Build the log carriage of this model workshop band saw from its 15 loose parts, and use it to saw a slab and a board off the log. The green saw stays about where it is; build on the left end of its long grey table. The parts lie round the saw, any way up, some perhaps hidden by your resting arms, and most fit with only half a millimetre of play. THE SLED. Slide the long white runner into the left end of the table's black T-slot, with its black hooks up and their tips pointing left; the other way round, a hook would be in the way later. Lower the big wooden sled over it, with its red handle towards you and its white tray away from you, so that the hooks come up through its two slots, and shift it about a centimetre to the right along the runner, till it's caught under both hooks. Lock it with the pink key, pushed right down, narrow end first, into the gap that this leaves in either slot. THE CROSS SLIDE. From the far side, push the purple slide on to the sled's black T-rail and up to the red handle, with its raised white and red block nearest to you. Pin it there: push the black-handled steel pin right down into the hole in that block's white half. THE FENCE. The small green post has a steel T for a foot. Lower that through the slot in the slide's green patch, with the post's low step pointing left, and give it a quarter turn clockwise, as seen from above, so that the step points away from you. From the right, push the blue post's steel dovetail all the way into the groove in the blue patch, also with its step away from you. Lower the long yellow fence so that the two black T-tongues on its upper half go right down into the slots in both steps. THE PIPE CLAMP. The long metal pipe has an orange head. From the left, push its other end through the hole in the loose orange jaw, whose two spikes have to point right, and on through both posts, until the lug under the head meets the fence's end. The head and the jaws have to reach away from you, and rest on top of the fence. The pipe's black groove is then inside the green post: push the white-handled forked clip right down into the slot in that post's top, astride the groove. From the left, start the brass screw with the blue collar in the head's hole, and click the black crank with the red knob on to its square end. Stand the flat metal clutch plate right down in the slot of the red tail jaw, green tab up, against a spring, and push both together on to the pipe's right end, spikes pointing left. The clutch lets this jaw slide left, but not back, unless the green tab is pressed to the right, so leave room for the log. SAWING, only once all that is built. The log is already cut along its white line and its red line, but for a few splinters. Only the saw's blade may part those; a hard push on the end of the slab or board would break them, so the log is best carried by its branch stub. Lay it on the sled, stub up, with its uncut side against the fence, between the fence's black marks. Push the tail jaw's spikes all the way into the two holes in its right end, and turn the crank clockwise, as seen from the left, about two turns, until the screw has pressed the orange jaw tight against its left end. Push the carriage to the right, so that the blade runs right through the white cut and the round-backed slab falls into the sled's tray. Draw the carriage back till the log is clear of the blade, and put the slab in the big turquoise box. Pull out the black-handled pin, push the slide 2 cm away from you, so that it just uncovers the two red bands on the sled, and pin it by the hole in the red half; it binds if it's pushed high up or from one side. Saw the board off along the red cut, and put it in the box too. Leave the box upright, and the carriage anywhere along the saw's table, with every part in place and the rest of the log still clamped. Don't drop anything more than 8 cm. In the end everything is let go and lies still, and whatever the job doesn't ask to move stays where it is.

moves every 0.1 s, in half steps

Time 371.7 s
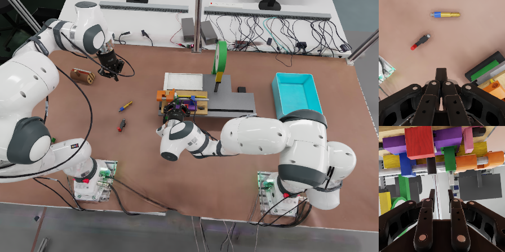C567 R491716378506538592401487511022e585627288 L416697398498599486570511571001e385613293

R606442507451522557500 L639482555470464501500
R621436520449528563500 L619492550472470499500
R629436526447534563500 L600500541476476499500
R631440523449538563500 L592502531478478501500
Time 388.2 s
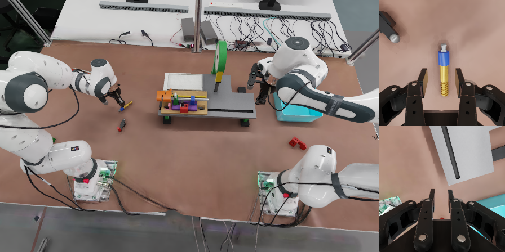C567 R588701369500600501534499594022e665619276 L396767402497600497432501573040e373616326

L482544495504490500500
L486534497504492500500
L488520499504492500500
L488508501504494500500e506500500
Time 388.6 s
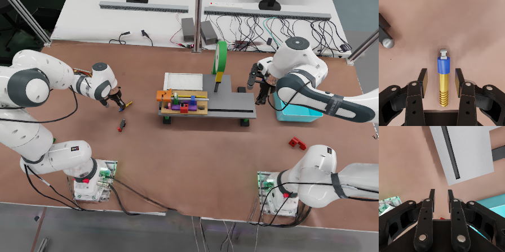C567 R588701369500600501534499594022e665619276 L395772401497600496431501573040e371618330

L488502501504494500500e508498494
L490498502506494500500
L494496502506494498500
L494494500504494498500
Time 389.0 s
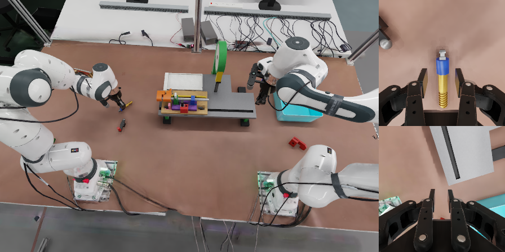C567 R588701369500600501534499594022e665619276 L395773401497600497431500573040e372618331

L492494498504492498500
L490496499504492498500
L490496499504492498500
L492496498504492498500
L492494498504494498500
L492494498504494498500
L492494498504494498500
L492494498504494498500
L492494498504494498500
L492496496502494498500
L492496494
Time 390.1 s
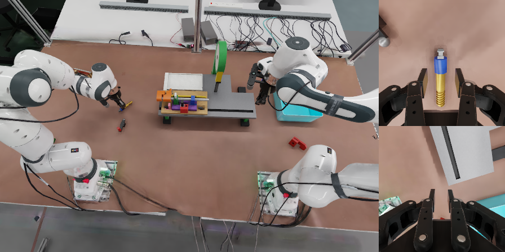C567 R588701369500600501534499594022e665619276 L394773402498600498430500571040e372618331

L494496492
L496496492
L496496492
L496496492
L496496494
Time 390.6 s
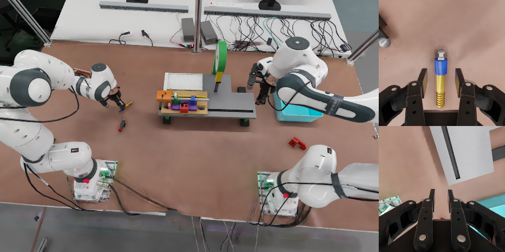C567 R588701369500600501534499594022e665619276 L394773402498600497429500570040e372618331

L496494496
L496492498
L496492498
L496492498
L496492498
L496494498
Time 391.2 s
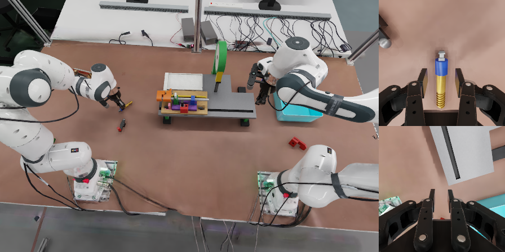C567 R588701369500600501534499594022e665619276 L394773401498600498429500570040e372618331

L496494498
L498496498
L498496498
L498496498
L498496498
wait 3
L498502500
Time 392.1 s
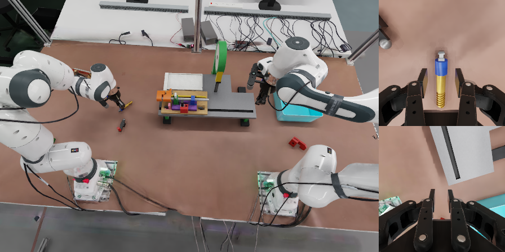C567 R588701369500600501534499594022e665619276 L394772401498600498429500571040e372618330

L498506500
L498510500
L498512500
L500516502
L500520502
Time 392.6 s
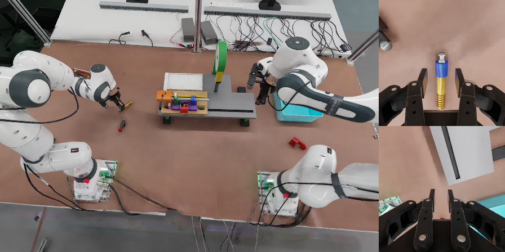C567 R588701369500600501534499594022e665619276 L393773401498600498429500570040e372618330

L500528504
L500532504e513514529
L502536506e516516533
L506540506
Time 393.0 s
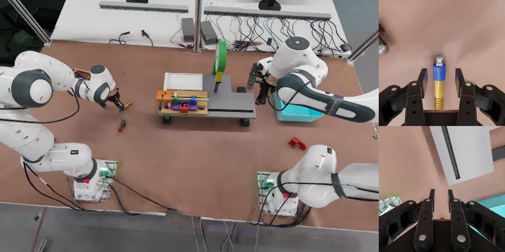C567 R588701369500600501534499594022e665619276 L392774401497600499429499571040e373618330

L510542503
L508540504
L506540504
L504538506
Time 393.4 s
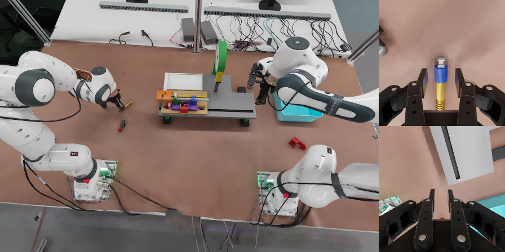C567 R588701369500600501534499594022e665619276 L393776400497600499429499571040e374619332

L504534506e514518533
L506530506e514516531
L506528506
L508526506
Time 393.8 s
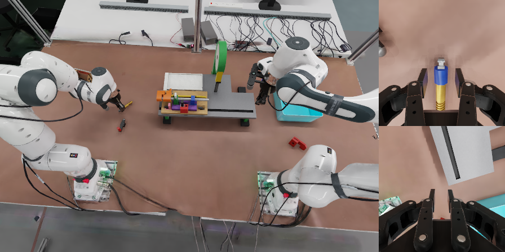C567 R588701369500600501534499594022e665619276 L393777400498600499429499571040e375619332

L506526508
L504526508
L502526508
L504526508
L504526508
L504526506
L504526506
L504526506
L504526506
L504526506
L504524508
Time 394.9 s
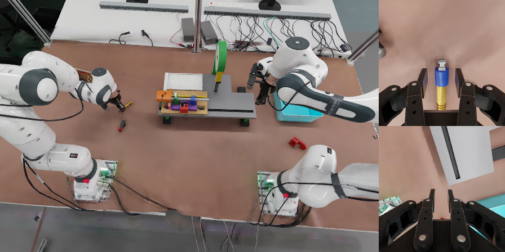C567 R588701369500600501534499594022e665619276 L393778400498600499429499571040e376620333

L504518510
L505510512
L502504510
L502500510
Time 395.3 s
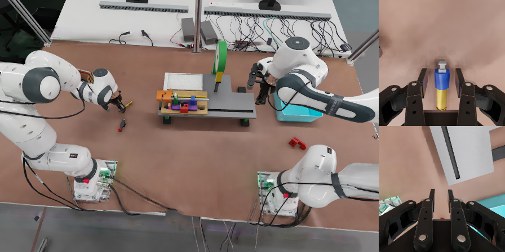C567 R588701369500600501534499594022e665619276 L393780400498600498429500571040e376621336

L500498506
L500498504
hold
hold
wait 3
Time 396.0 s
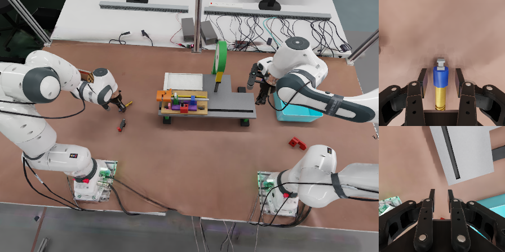C567 R588701369500600501534499594022e665619276 L393780401498600498429500571040e376621336

hold
hold
hold
L500500498500500502460
L500500500500500502460
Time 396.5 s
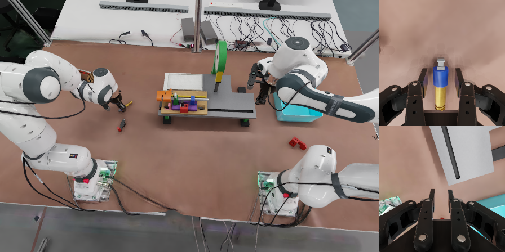C567 R588701369500600501534499594022e665619276 L393780401498600498429500571031e376621336

L500500500500500500461
L498500500500498500477
L498500500500498500480
L498500500500498500480
L498500500500498500480
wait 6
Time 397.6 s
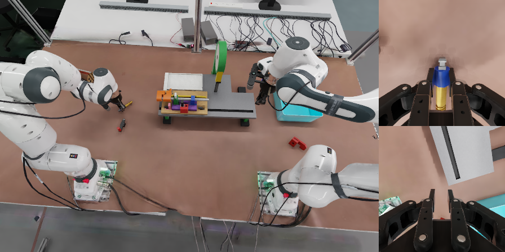C567 R588701369500600501534499594022e665619276 L393780401498600498429500571020e376621336

hold
hold
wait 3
L502486498
L502470498
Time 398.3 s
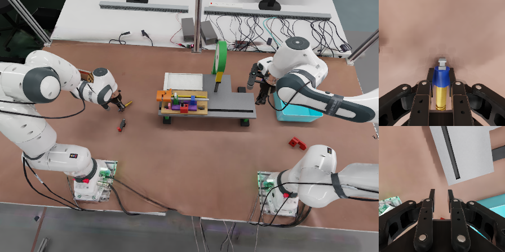C567 R588701369500600501534499594022e665619276 L393780401498600498429500570020e376621336

L506448500500504500490
L508426500500508500490
L518402499502520500490
L526384499502534498490
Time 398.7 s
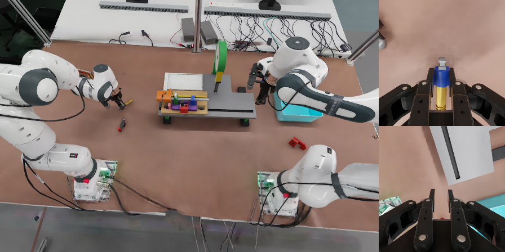C567 R588701369500600501534499594022e665619276 L395774402497600496431501573020e376619332

L548366498504550496490
L566354497504560496490
L584350498504568496490
L598352497502572496490
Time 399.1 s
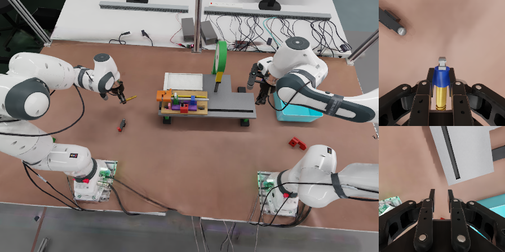C567 R588701369500600501534499594022e665619276 L405756403498600497454502589020e377614319

L604366497502570494490
L606380497502568494490
L598404497502562494490
L592420497502556494490
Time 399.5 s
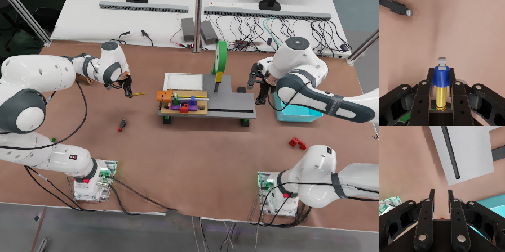C567 R588701369500600501534499594022e665619276 L420741403499600497484502599020e379613312

L580442496500546494490
L570456495500538494490
L562470495500526496490
L558480495500516496490
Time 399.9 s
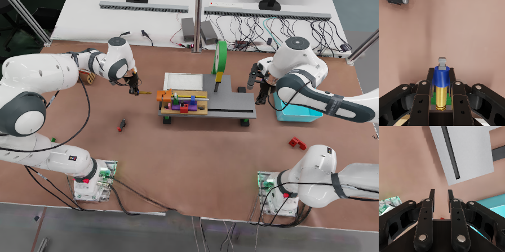C567 R588701369500600501534499594022e665619276 L430735403499600498500502600020e380613311

L548488496500510496490
L540492498498508496490
L528494501
L520494501
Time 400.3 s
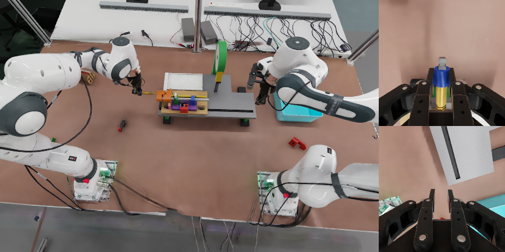C567 R588701369500600501534499594022e665619276 L434734402500600498503502600020e380613312

L516494501
L514494501
L514492499
L512492499
L512492499
L512492499
L512492499
L512492499
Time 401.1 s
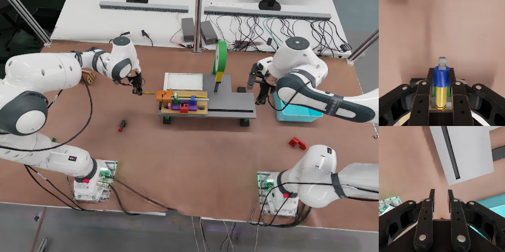C567 R588701369500600501534499594022e665619276 L434734403500600498503502600020e381613312

L512494499
L508496500
L504498500
hold
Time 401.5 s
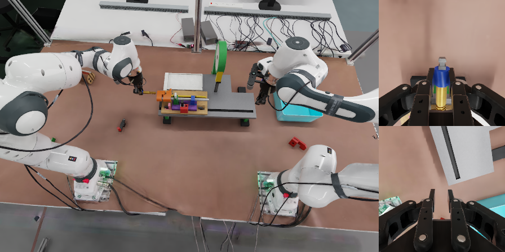C567 R588701369500600501534499594022e665619276 L436734403501600497503503600020e381613312

hold
hold
hold
hold
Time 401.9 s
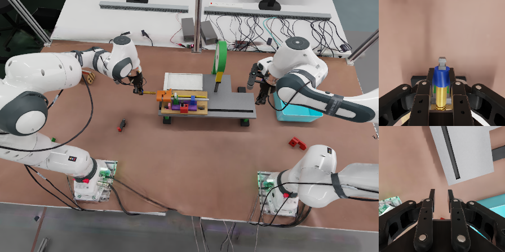C567 R588701369500600501534499594022e665619276 L436734403501600497504503600020e381613312

hold
hold
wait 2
L506500500500496500490
L510500500500494500490
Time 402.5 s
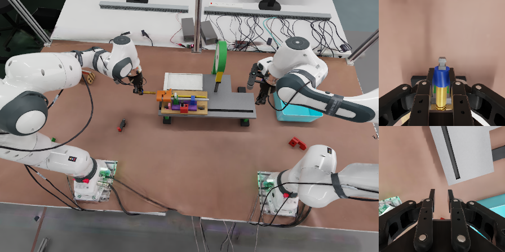C567 R588701369500600501534499594022e665619276 L436734403501600497504503600020e381613312

L510500500500494500490
L508502500500494500490
L504502500500494502490
L502502500500492502490
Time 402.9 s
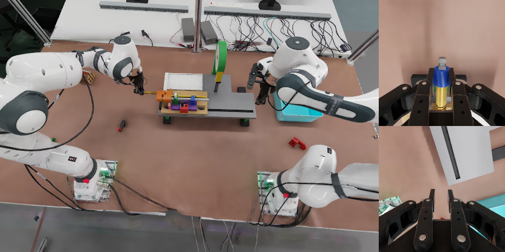C567 R588701369500600501534499594022e665619276 L437734403502600497504503600020e381613313

L502500500502492502490
L502500500502494502490
L502500500502494502490
L500500500502494502490
L500500500502494502490
L500500500502494502490
L500500500502494502490
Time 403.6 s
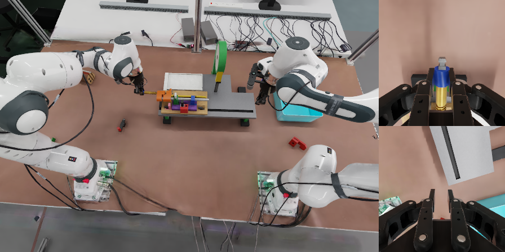C567 R588701369500600501534499594022e665619276 L437734402502600497504503600020e381613313

L500500500502494502490
hold
hold
hold
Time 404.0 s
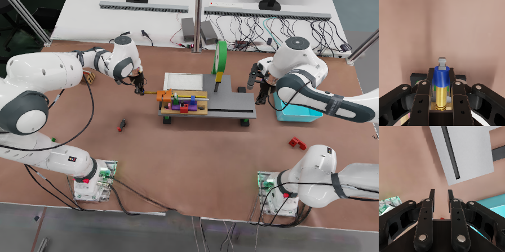C567 R588701369500600501534499594022e665619276 L437734402502600497501503600020e381613313

hold
hold
hold
hold
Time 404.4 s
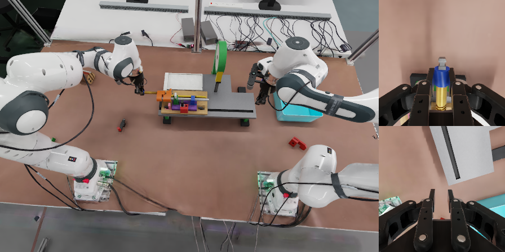C567 R588701369500600501534499594022e665619276 L437734402501600497501503600020e381613313

hold
hold
hold
hold
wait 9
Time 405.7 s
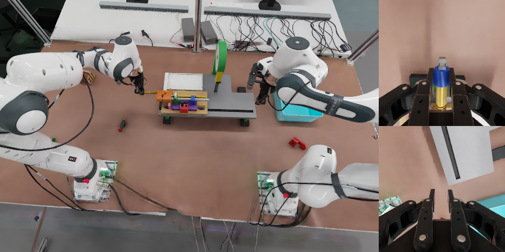C567 R588701369500600501534499594022e665619276 L437734403501600497501503600021e381613313

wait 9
L504498500
L510498500
L514498499
L518498499
L520498501
L522498503
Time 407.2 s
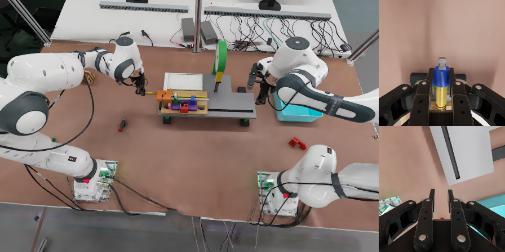C567 R588701369500600501534499594022e665619276 L439734402501600498502502600021e381613313

L518498505
L516498505
L512498507
L512498507
L512498507
L512498507
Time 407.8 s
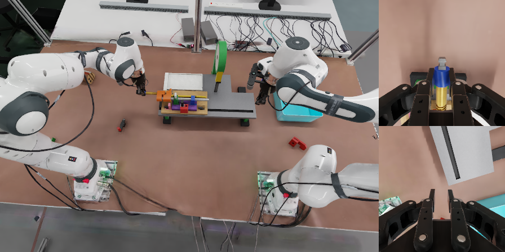C567 R588701369500600501534499594022e665619276 L439734402501600498502502600021e381613313

L512498507
L512500505
L510502503
L508502504
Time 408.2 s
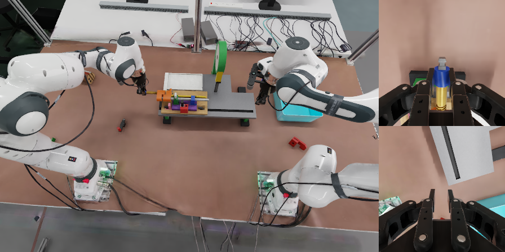C567 R588701369500600501534499594022e665619276 L440733402501600499502501600021e382613313

L504504504
L504504504
L504504504
L504504504
L504504504
L504504504
L502504502
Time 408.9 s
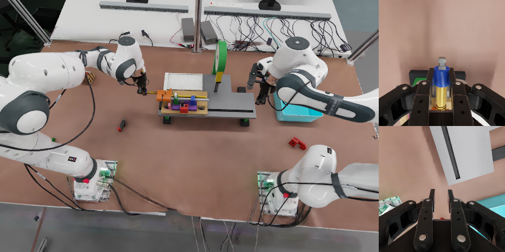C567 R588701369500600501534499594022e665619276 L441734402501600498502502600020e382613314

hold
hold
hold
hold
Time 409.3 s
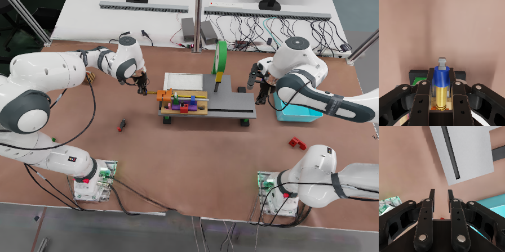C567 R588701369500600501534499594022e665619276 L441734402501600498502502600020e382614314

hold
hold
hold
L502498500
